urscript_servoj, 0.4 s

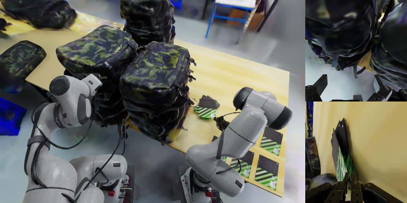R joints -40 48 -6 -126 109 122 -82, 455 -491 50, 76 31 -57, -52 -22 -82, 9. L joints 4 -63 6 -162 1 125 7, 345 298 520, 44 -3 -90, 0 -100 3, 88. Camera -126 1 1250, 53 1 -85, 1 -100 -1
servoj([-0.6916, 0.8375, -0.1063, -2.2044, 1.9050, 2.1373, -1.4374]) # right
rq_move(230) # right
servoj([0.0717, -1.0927, 0.1118, -2.8340, 0.0095, 2.1831, 0.1188]) # left
rq_move(0) # left

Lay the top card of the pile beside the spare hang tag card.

servoj([-0.6463, 0.5594, -0.1165, -2.3130, 1.7490, 2.1903, -1.2375]) # right
rq_move(255) # right
